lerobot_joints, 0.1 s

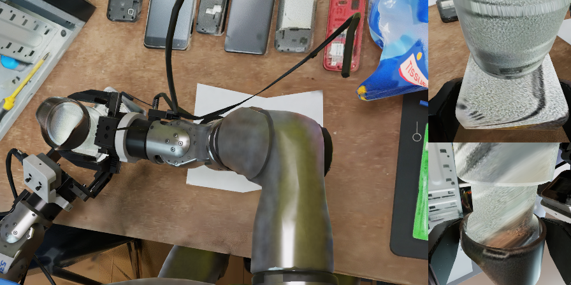R joints -90 -9 122 16 -94 46 8, 223 189 139, 17 98 -7, -99 17 1, 68. L joints 24 69 -20 -1 -49 -35 -14, 203 207 38, 78 -52 -36, -55 -83 0, 67. Camera 162 -197 709, 6 31 -95, 2 -95 -31
{"right_j1.pos": -89.8, "right_j2.pos": -8.8, "right_j3.pos": 121.8, "right_j4.pos": 15.8, "right_j5.pos": -93.6, "right_j6.pos": 45.6, "right_j7.pos": 7.7, "right_grip.pos": 83, "left_j1.pos": 23.9, "left_j2.pos": 69.3, "left_j3.pos": -20.4, "left_j4.pos": -0.8, "left_j5.pos": -48.8, "left_j6.pos": -34.5, "left_j7.pos": -14.2, "left_grip.pos": 82}

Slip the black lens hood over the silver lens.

{"right_j1.pos": -86.0, "right_j2.pos": -6.7, "right_j3.pos": 122.5, "right_j4.pos": 21.8, "right_j5.pos": -93.8, "right_j6.pos": 46.5, "right_j7.pos": 4.6, "right_grip.pos": 65, "left_j1.pos": 23.9, "left_j2.pos": 69.3, "left_j3.pos": -20.4, "left_j4.pos": -0.8, "left_j5.pos": -48.8, "left_j6.pos": -34.5, "left_j7.pos": -14.2, "left_grip.pos": 61}
